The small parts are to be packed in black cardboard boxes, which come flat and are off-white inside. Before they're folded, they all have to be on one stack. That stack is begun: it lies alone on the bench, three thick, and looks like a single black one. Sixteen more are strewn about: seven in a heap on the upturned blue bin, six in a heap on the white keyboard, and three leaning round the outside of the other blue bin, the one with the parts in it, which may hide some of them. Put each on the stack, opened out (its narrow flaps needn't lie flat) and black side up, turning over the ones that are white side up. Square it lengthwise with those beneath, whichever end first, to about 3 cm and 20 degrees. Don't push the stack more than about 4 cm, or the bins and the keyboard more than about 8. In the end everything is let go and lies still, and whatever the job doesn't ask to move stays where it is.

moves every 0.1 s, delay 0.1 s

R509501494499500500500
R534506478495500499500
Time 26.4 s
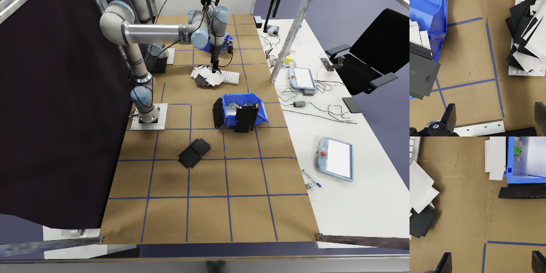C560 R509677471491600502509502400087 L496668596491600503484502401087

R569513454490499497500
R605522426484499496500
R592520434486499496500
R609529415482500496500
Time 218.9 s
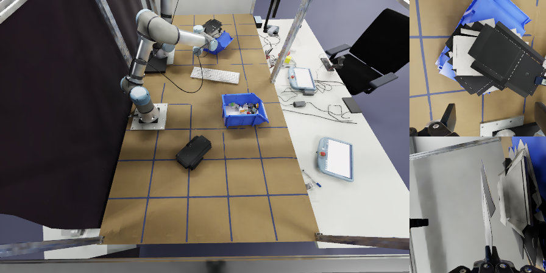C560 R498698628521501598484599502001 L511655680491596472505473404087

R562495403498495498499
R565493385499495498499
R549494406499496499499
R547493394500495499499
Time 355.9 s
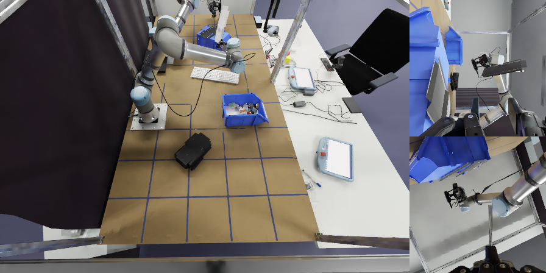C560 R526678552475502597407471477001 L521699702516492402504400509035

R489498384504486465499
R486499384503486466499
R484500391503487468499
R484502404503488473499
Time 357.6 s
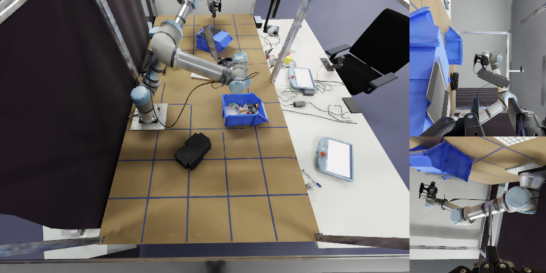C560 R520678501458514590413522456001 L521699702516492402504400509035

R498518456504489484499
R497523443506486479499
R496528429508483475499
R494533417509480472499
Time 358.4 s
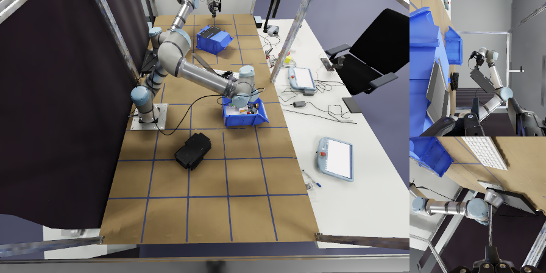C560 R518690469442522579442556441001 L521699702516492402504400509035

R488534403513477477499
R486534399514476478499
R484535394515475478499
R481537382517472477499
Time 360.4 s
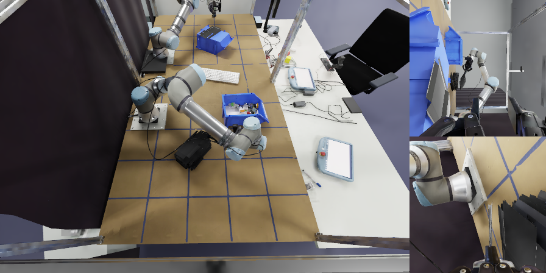C560 R500719371413535534527593474001 L521699702516492402504400509035

hold
hold
hold
hold
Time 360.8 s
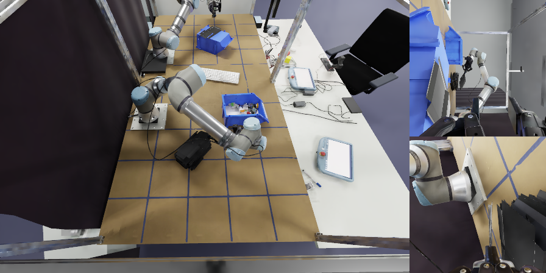C560 R500719371413535534527593475001 L521699702516492402504400509035

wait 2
R500505500
R500511500
R499517500
R499522500
R499524499
R499519499
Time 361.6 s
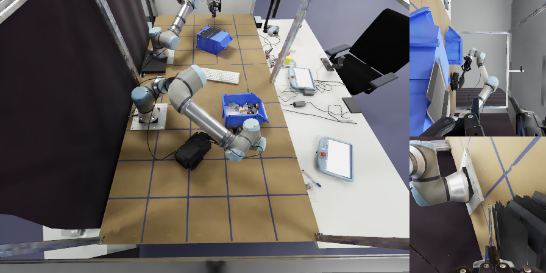C560 R501722371413535534528593474001 L521699702516492402504400509035

R500518498
R502517497
R503515496
R503514496
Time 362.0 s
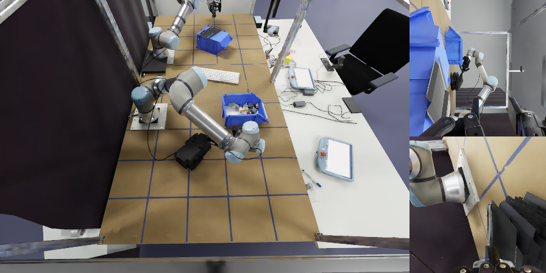C560 R501727371413535534527593475001 L521699702516492402504400509035

R503511496
R502508498
R501507498500500500527
R501505499501500500527
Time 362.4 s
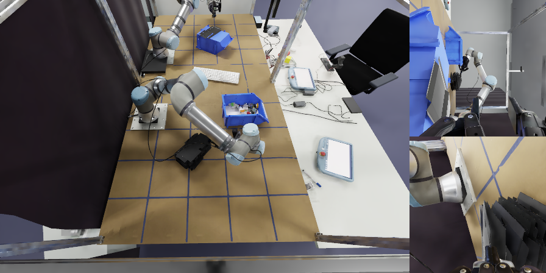C560 R501730370413535534527593475001 L521699702516492402504400509035

R501504499495500494527
R501504499490500489527
R504503496485500483521
R507501493481500480506
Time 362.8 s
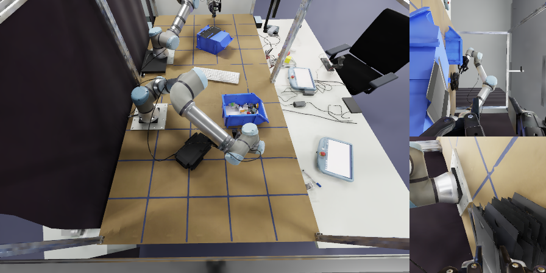C560 R502731369414539533531591472025 L521699702516492402504400509035

R511500489485500484500
R514499487489500488500
R516499486493500493500
R516499486496500496500
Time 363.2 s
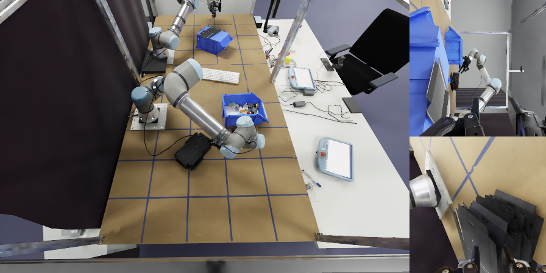C560 R504732367421554527543582461028 L521699702516492402504400509035

R516498486
R511500489
R509494492
R507488493
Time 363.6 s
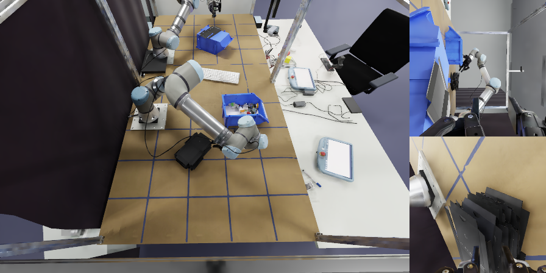C560 R508731364422557525545579459028 L521699702516492402504400509035

R506483494
R506480494
R505478494
R505477494
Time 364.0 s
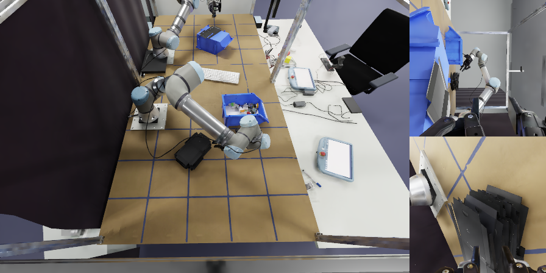C560 R509728363422557525545579459028 L521699702516492402504400509035

R504481495
R503487497
R502492498
R501496499
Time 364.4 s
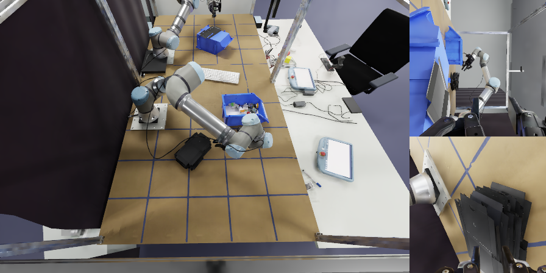C560 R510723361422557525545579459028 L521699702516492402504400509035

R500498500
hold
hold
hold
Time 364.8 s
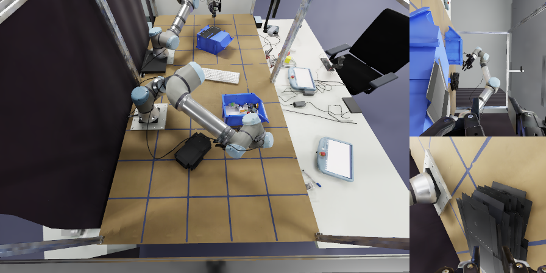C560 R510723361422557525545579459028 L521699702516492402504400509035

R500500503
R501499514500504501500
R502497530499509501500
R505493550498516502500
R507489570496523503500
R508485589495529505500
R510480606495535508500
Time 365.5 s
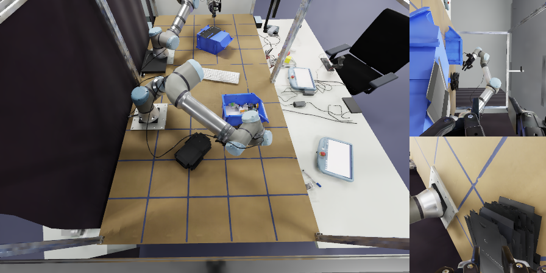C560 R511722372425557533538579453028 L521699702516492402504400509035

R512475619495540511500
R514470629495544515500
R511475601496535513500
R512471604497536516500
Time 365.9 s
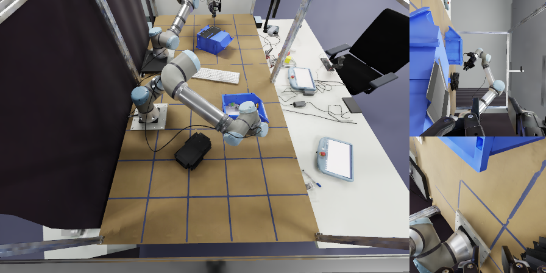C560 R514716399434553553515579440028 L521699702516492402504400509035

R513468607498538519500
R515463616498542523500
R516459621499544528500
R517457620500545531500
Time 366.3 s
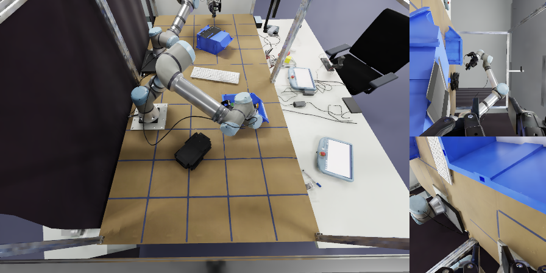C560 R517709424447545571484577439028 L521699702516492402504400509035

R517457613502543533500
R516459603503540533500
R515462591505537532500
R513466578505532530500
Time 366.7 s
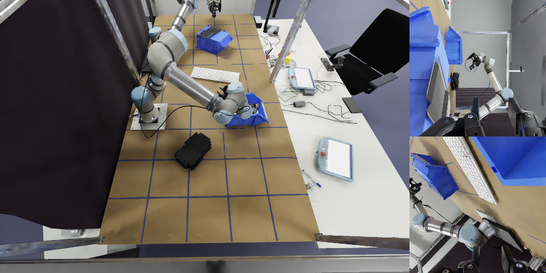C560 R520699452466533588444568452028 L521699702516492402504400509035

R511471565505527526500
R509477550505522522500
R506484536504516516500
R504490523503510510500
